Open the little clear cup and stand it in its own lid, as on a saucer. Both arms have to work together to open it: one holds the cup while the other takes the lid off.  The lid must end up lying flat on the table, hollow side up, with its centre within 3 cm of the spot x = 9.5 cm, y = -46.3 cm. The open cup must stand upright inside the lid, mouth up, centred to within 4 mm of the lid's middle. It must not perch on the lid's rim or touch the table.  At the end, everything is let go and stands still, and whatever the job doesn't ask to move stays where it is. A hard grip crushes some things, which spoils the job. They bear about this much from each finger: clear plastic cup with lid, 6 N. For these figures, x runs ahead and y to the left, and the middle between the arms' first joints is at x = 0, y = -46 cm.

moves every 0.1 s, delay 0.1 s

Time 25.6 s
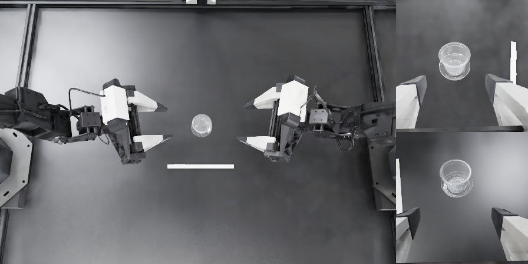C574 R524683309416551518521501598064 L486683309588545517519501402054

L497502500
L498502500
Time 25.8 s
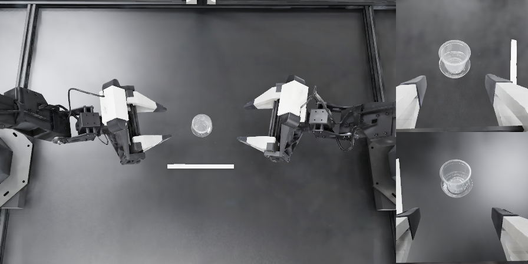C574 R524683309416551518521501598064 L486683309587546517519501402054

hold
hold
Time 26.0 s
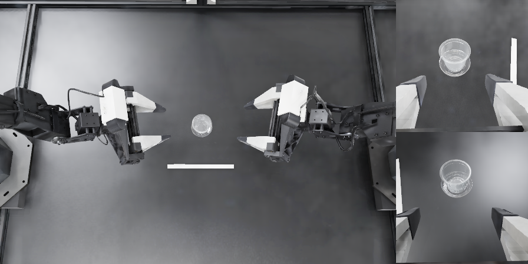C574 R524683309416551518521501598064 L485684309587546517519501402054

hold
hold
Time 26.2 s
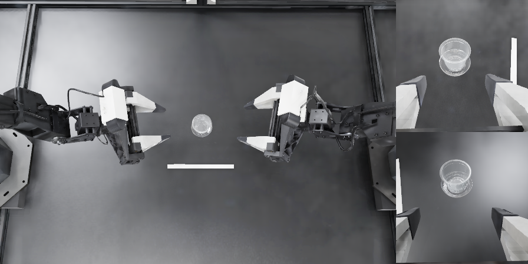C574 R524683309416551518521501598064 L485684309587546517519501402054

hold
hold
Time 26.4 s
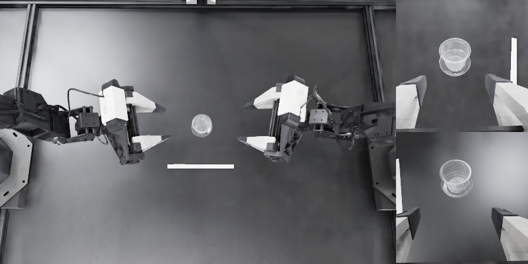C574 R524683309416551518521501598064 L485684309587546518519500402054

hold
hold
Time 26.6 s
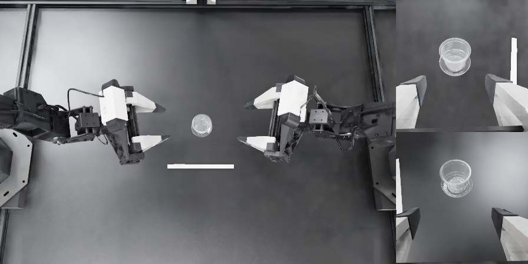C574 R524683309416551518521501598064 L485684309587546518519500402054

hold
hold
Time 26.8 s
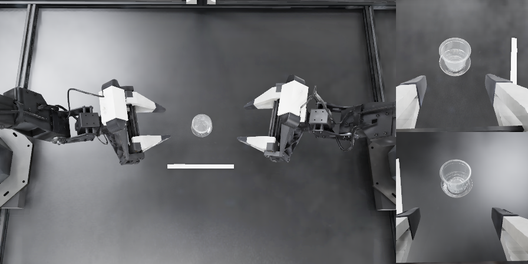C574 R524683309416551518521501598064 L485684309587546518519500402054

hold
hold
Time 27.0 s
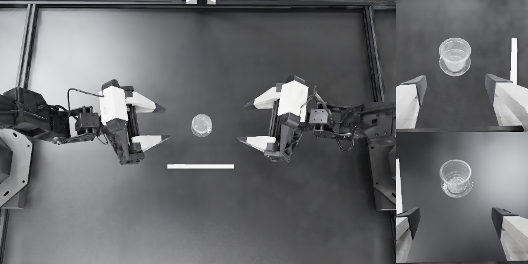C574 R524683309416551518521501598064 L485684309587546518519500402054

done
